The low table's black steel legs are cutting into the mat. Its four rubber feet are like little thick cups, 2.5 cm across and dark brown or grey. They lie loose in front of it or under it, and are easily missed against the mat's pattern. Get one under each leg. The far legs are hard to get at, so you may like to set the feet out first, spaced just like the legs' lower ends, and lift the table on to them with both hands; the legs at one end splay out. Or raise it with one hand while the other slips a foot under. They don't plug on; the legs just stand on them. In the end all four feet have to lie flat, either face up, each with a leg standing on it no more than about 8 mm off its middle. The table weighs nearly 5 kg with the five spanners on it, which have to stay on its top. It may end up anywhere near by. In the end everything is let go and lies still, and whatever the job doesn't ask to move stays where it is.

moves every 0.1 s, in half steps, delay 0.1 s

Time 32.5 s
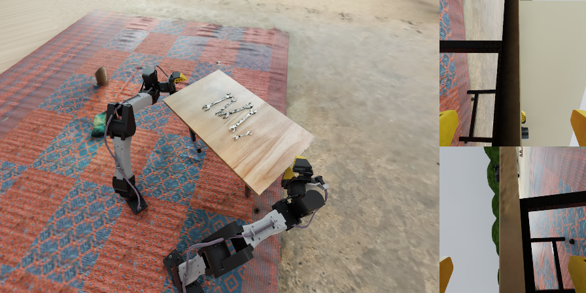C558 R573659332510502600498600498093 L458659444600501500501400502093

R500502514500498498472 L516502500500506500472
R502502531500498498472 L532502500500510500472
R502502533500500500468 L533504498500510500468
R501504524500500500481 L523504497498506500481
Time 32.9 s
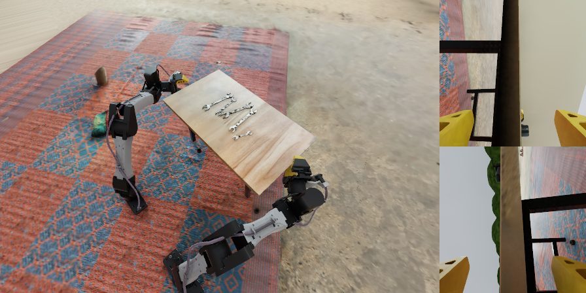C558 R573659335509502600498600498056 L462659444600501496501400502056

R503500508500502500470 L506500499500502500470
R506498499500502500479 L498496502500500500478
R504500499500502500490 L496496501500500500490
L496496501
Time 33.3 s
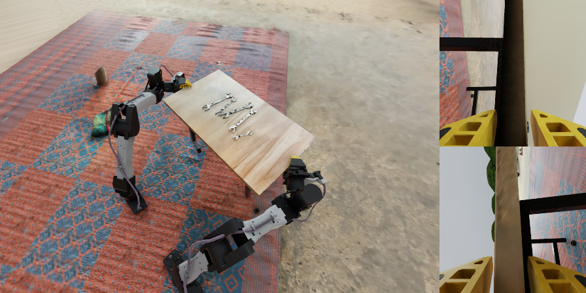C558 R573659337509502600498600498027 L463659444600501494501400502026

L496498501
L496498501
R502500498500500500474 L496500501500498500474
R500500498500500500474 L498500502500498500474
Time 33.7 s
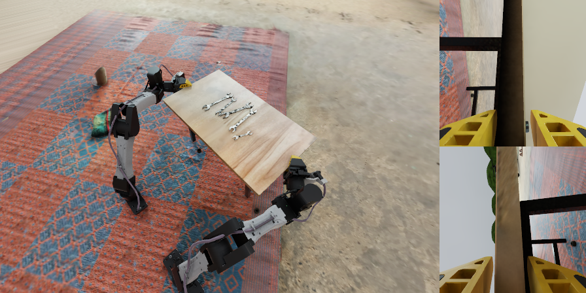C558 R573659337509502600499600498020 L463660444600501494501400502019

R500498498502500500481 L498496502500498500481
R500498498502500502481 L498496502498498500481
R500498498502500502481 L500496502498498500481
R500486498 L500484500
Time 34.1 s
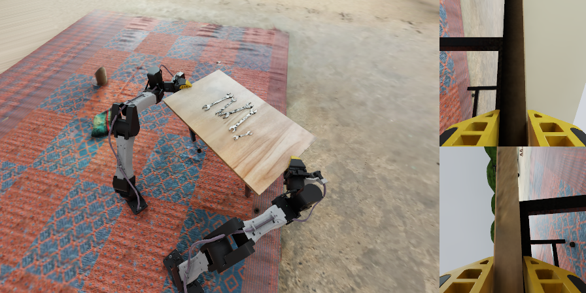C558 R573659337509502600500600498019 L463660444600501494501400501019

R500474498500500500490 L500472500500498498490
R500464498 L500462500
R498454498 L500454500
R498452498504500499490 L500452500502500498490
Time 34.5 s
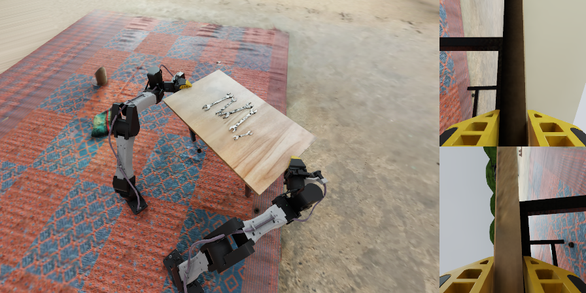C558 R573659337509503600500600497019 L463660444600501494501400501019

R496452497 L498450500
R496452497506498497490 L498450498504500497490
R496452497506498497490 L500450498506498497490
R494454499506498497490 L500454498506498497490
